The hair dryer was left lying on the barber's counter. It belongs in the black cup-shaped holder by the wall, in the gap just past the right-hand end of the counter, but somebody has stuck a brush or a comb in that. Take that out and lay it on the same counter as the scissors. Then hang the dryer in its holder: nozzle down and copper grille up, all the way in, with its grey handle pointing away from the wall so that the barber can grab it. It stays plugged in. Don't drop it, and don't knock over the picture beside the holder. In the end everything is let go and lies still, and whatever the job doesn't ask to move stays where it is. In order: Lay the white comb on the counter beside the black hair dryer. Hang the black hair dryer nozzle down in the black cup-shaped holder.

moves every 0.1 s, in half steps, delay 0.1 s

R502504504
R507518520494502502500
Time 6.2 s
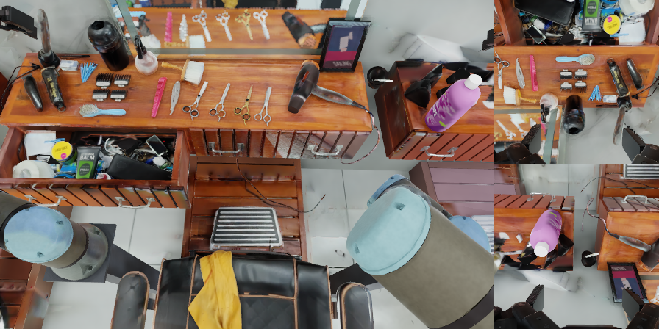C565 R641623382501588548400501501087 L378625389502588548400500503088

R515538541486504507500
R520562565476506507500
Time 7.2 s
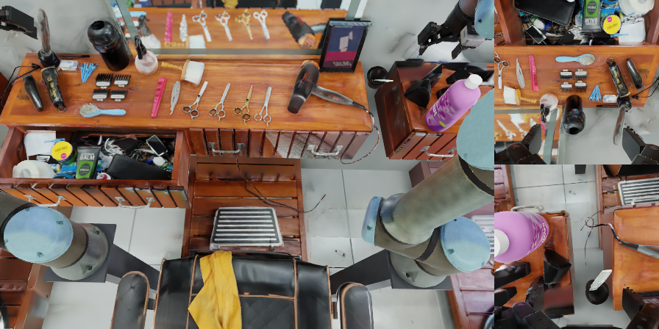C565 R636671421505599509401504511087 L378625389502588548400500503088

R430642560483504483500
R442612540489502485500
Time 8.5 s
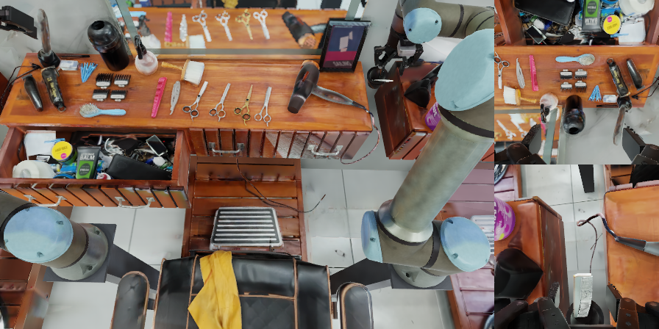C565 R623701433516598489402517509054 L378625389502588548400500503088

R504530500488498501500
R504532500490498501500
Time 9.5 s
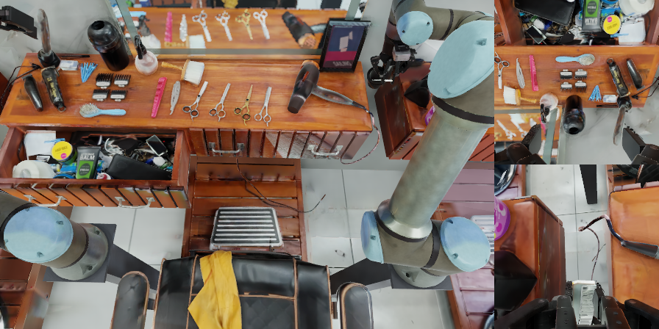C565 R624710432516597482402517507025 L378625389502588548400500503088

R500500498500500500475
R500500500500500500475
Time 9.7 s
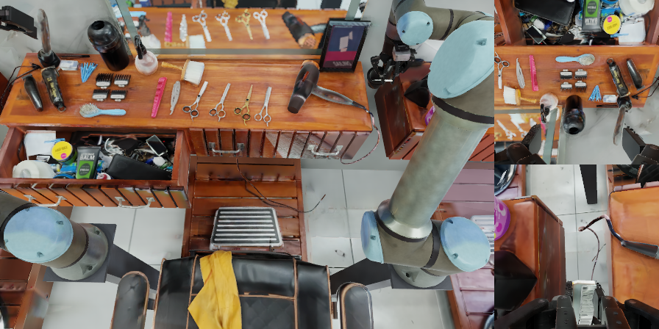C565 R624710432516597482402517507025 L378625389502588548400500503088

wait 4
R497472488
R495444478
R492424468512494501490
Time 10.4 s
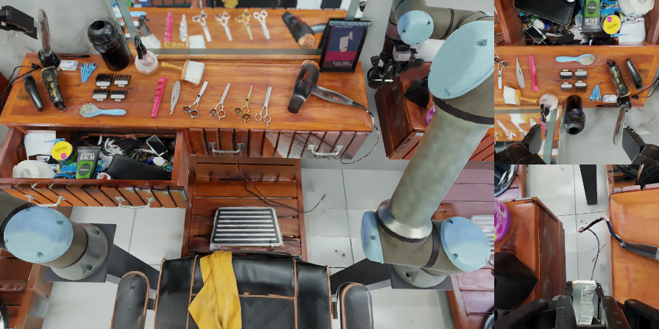C565 R624710432516597481402517507024 L378625389502588548400500503088

R492430468522488501490
R492440468532482502490
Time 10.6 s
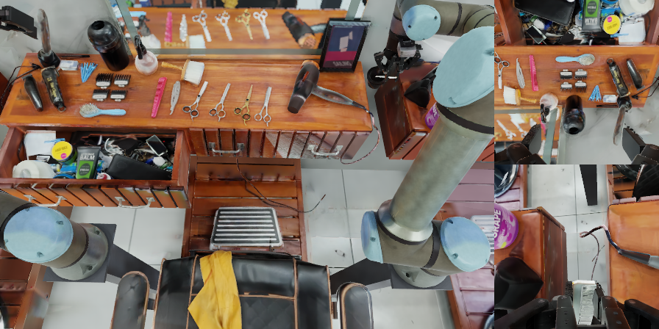C565 R624701428516598485402517505024 L378625389502588548400500503088

R494448474534480502490
R494454474536480504490
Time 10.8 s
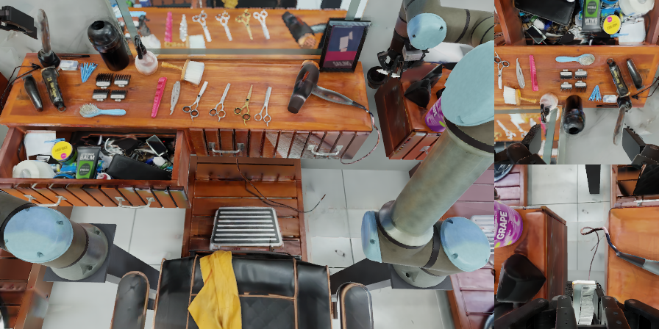C565 R623696426516599496401516501024 L378625389502588548400500503088

R496454474534480502490
R496454474534480502490
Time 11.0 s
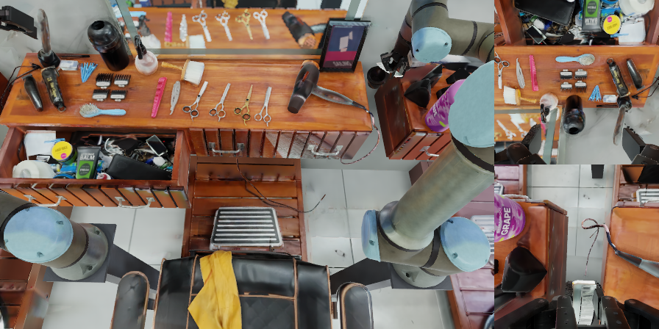C565 R623692423515598508401516497024 L378625389502588548400500503088

R494454474534480502490
R492454474534480502490
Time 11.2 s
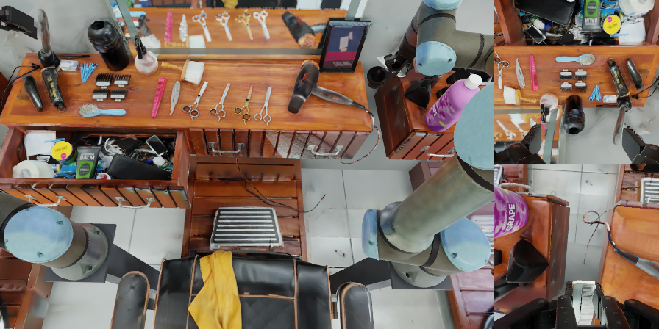C565 R622688421514597520402516492024 L378625389502588548400500503088

R492454474534480502490
R495456476532480502490
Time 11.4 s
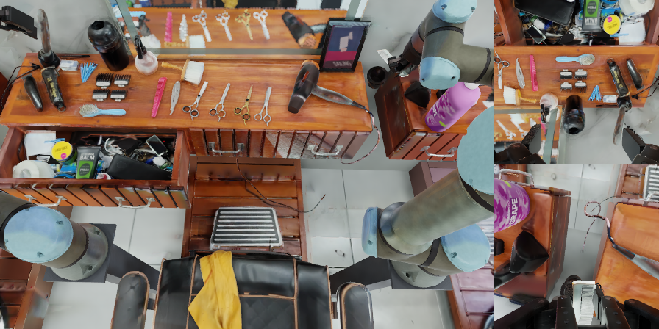C565 R622684419512595528402516489024 L378625389502588548400500503088

R497460476530482502490
R497474486518490501490
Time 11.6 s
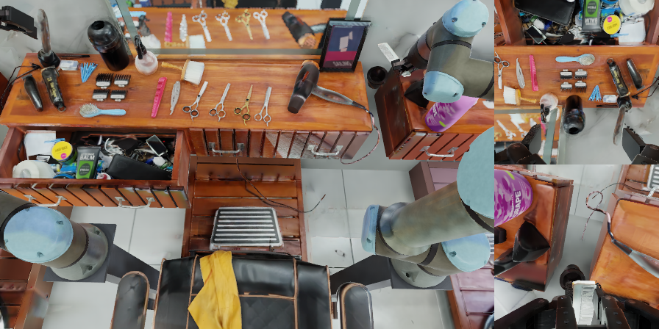C565 R621680417510592539403517484024 L378625389502588548400500503088

R498490494508496500490
hold
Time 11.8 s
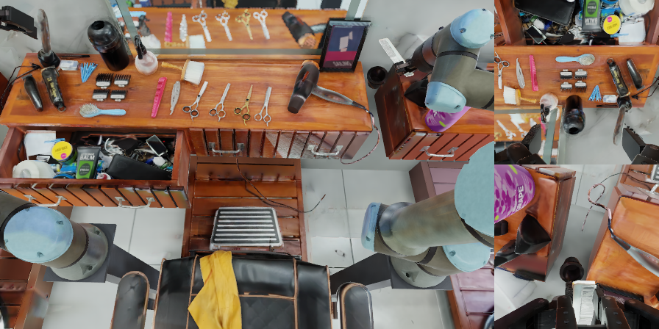C565 R621677415507588546403518481024 L378625389502588548400500503088

hold
hold
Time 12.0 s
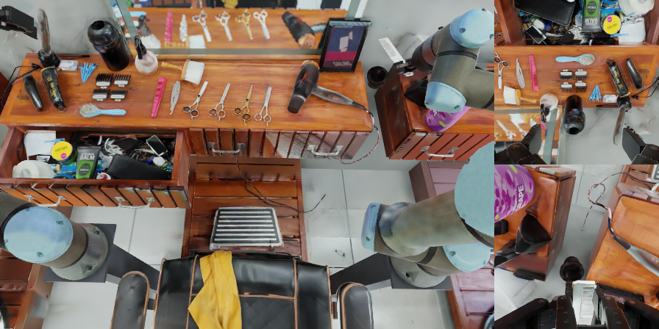C565 R621677415508588546403518481024 L378625389502588548400500503088

hold
R498502500498498500490
R496510498496492500490
R490520499492484500490
R486530497490476501490
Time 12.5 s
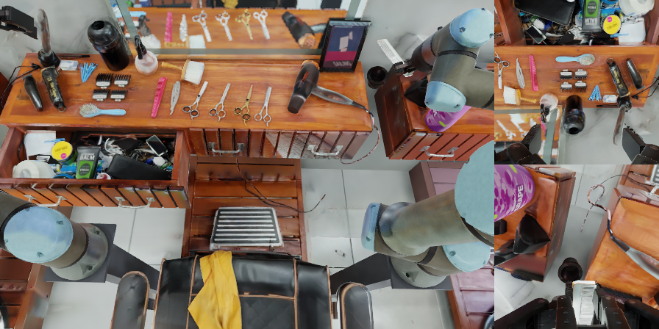C565 R621678415506589545404518478024 L378625389502588548400500503088

R480540493488468501490
R477546491486460503490
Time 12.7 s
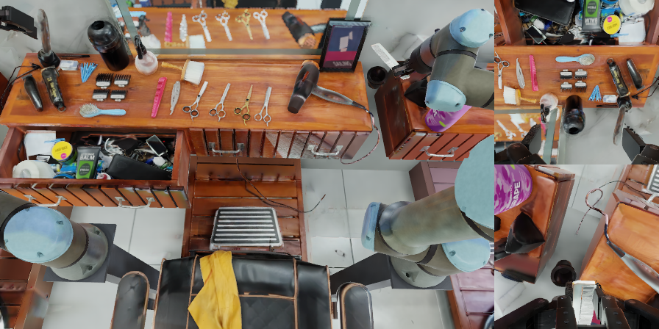C565 R619681415503591542406517470024 L378625389502588548400500503088

R471552490484454503490
R469554488484450505490
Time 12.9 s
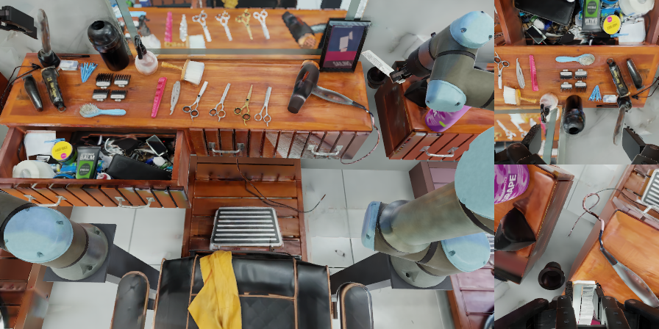C565 R617686414497592538411514457024 L378625389502588548400500503088

R465554486486448507490
R465554484489446511490
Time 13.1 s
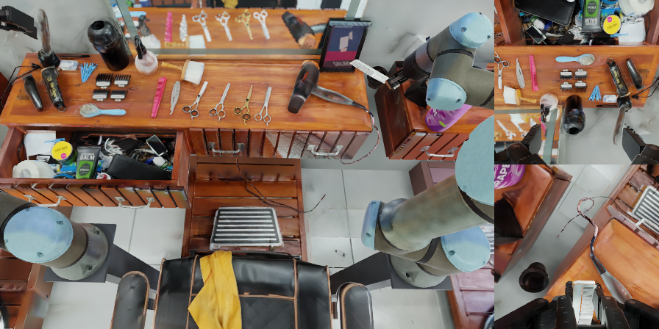C565 R614691412490594532419511443024 L378625389502588548400500503088

R461550482491444513490
R461546482493444514490
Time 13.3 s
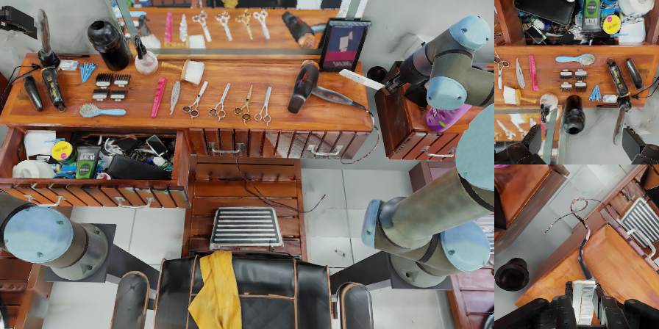C565 R610696411481595526430506429024 L378625389502588548400500503088

R461542482497446516490
R463538482499450518490
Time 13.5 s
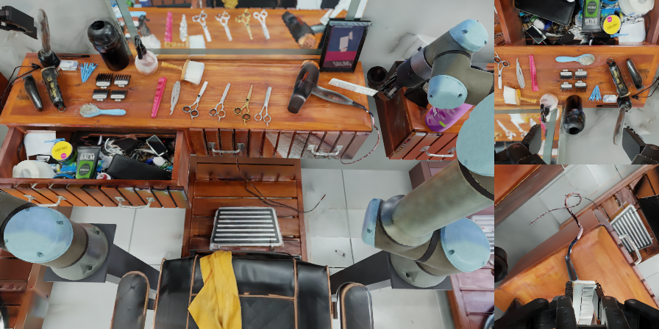C565 R608699409475594521440502420024 L378625389502588548400500503088

R465534484503452520490
R465530484503456520490
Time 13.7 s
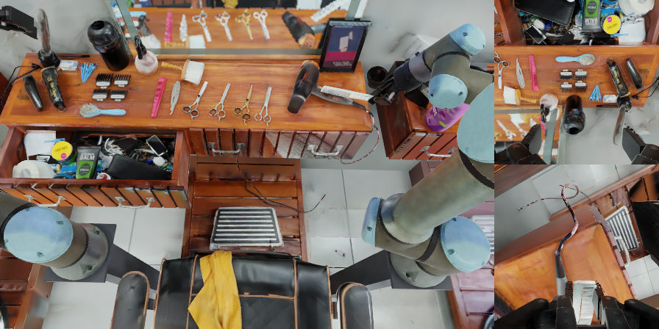C565 R604703408467593516454499411024 L378625389502588548400500503088

R469524488505460520490
R473518490507466520490
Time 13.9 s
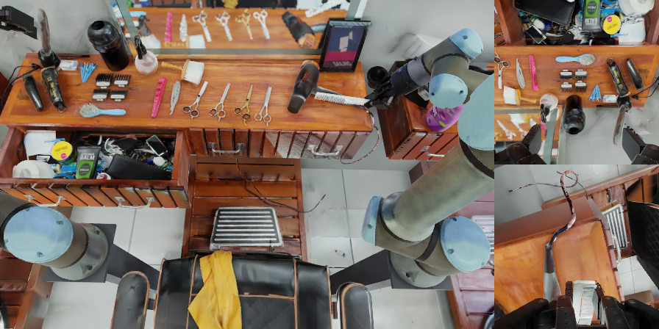C565 R600706406457590511470497405024 L378625389502588548400500503088

R477514491507472518490
R482510493507478514490
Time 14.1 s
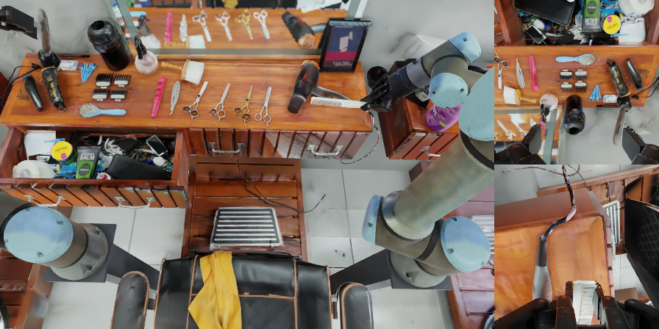C565 R598708405452587508479497402024 L378625389502588548400500503088

R486508495505484510490
R494502498504490506490
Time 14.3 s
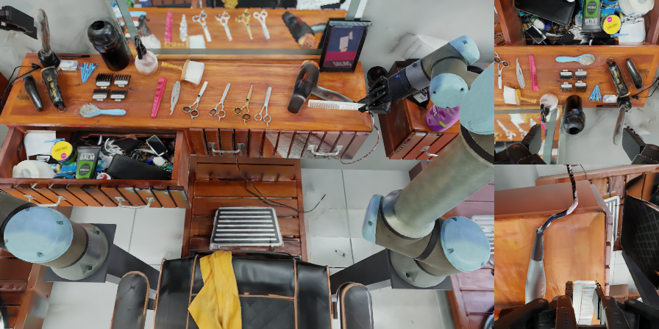C565 R596709404447585506487499401024 L378625389502588548400500503088

R498500500502496504490
hold
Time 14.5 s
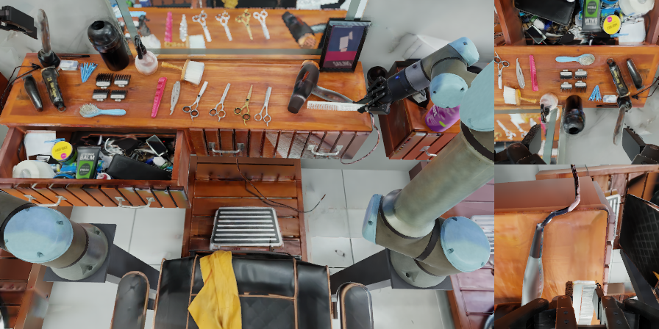C565 R596709404445584505490500400024 L378625389502588548400500503088

hold
hold
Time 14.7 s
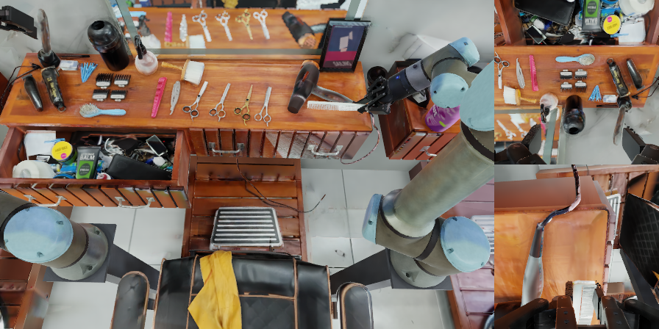C565 R596709404445583505491500400024 L378625389502588548400500503088

hold
R498512502
R496524500
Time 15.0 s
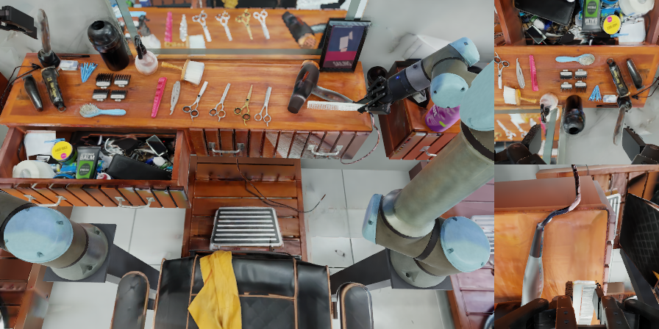C565 R596709404445583505491500400024 L378625389502588548400500503088

R496534500
R496534498
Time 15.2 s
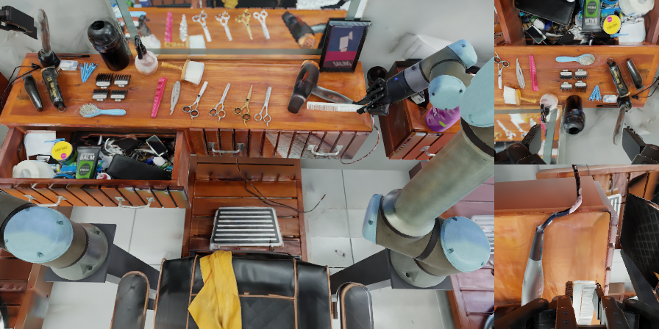C565 R595712404445583505490500400024 L378625389502588548400500503088

R496532500
R494528498
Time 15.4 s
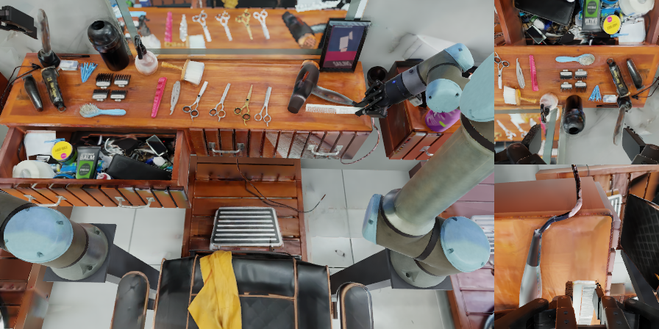C565 R595715404445583505490500400024 L378625389502588548400500503088

R496528500
R496532498
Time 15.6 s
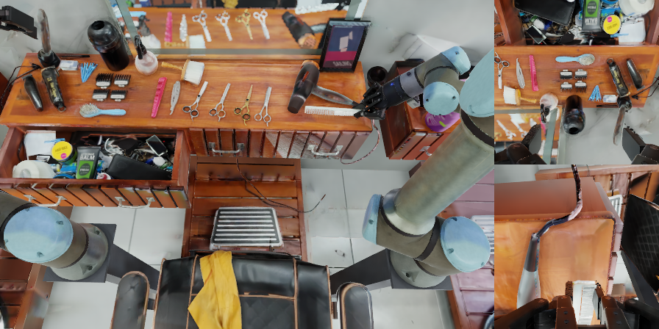C565 R595717404445583505490500400024 L378625389502588548400500503088

R498530500
R498528498
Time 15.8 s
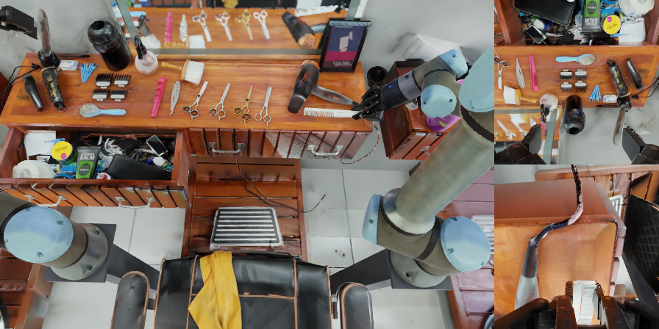C565 R595720404445583505490500400024 L378625389502588548400500503088

R498526500
R498518498500500500521
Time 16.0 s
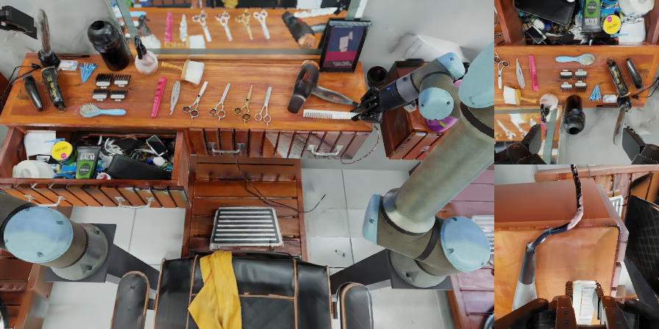C565 R595722404445583505490500400024 L378625389502588548400500503088

R498508500500500500521
R498500500500500500521
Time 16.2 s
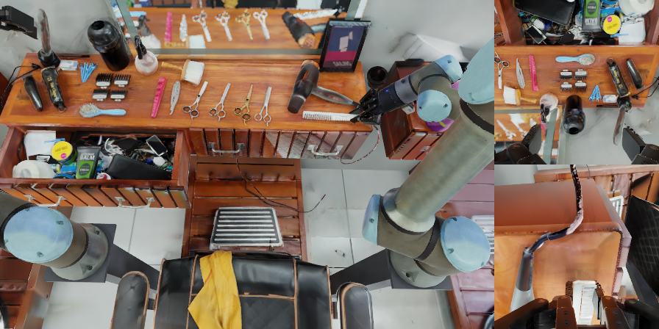C565 R594724404445583505490500400028 L378625389502588548400500503088

R500500500500500500513
hold
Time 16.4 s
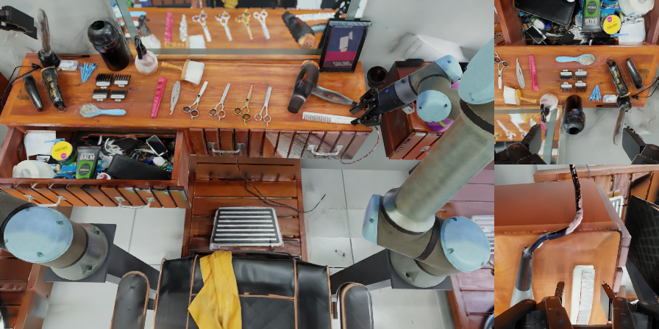C565 R594724404445583505490500400044 L378625389502588548400500503088

hold
hold
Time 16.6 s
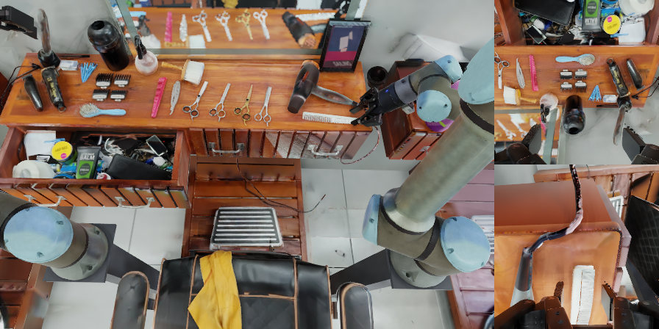C565 R594724404445583505490500400045 L378625389502588548400500503088

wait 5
R496470506498502498500
R491440513496502494500
R476424540487508485500
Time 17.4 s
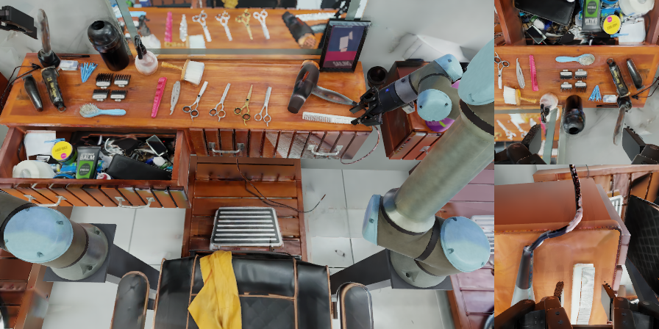C565 R594721405445584505490499401045 L378625389502588548400500503088

R465434558479514477500
R456440573474518474505
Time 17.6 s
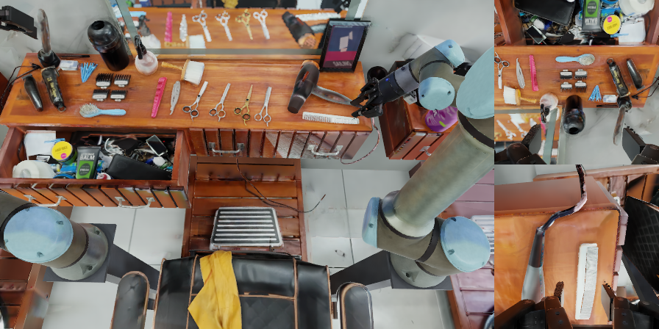C565 R592715408450586503487496401045 L378625389502588548400500503088

R458442569474518474505
R456442569474518474506
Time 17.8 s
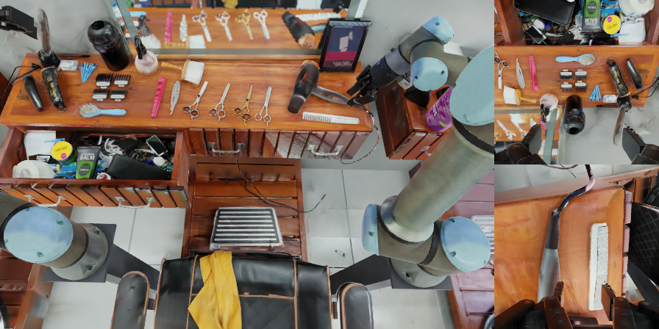C565 R588709415457590498481489403047 L378625389502588548400500503088

R458444569474518474500
R460448565476516475500
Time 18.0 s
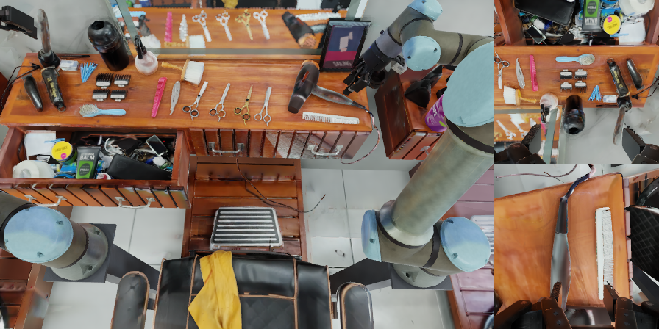C565 R584704422464593493474483405050 L378625389502588548400500503088

R464452560479514477500
R476472536487510485500
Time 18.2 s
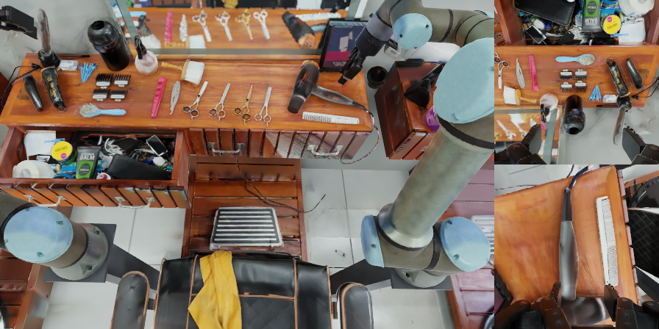C565 R580699427471595488468478408051 L378625389502588548400500503088

R489488515494504492500
hold
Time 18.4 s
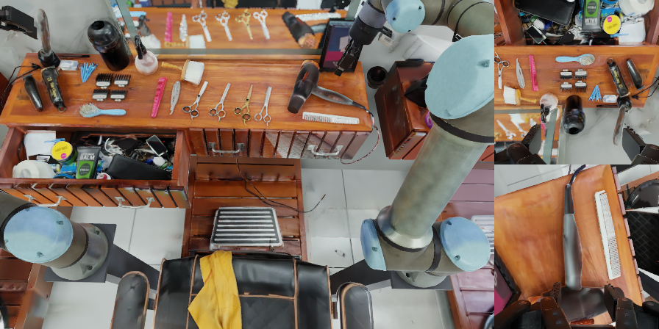C565 R578696431475596485464476410051 L378625389502588548400500503088

hold
hold
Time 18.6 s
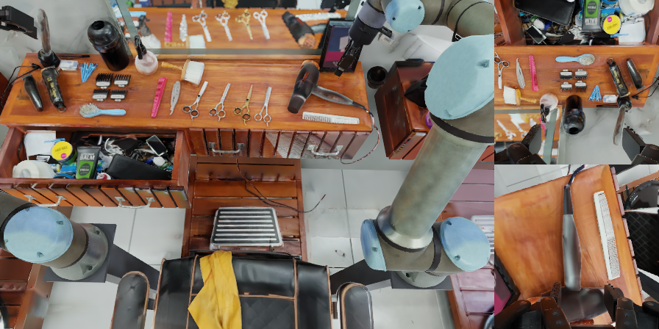C565 R578696431475596484464476410051 L378625389502588548400500503088

hold
R496512500
R492524502498500502500
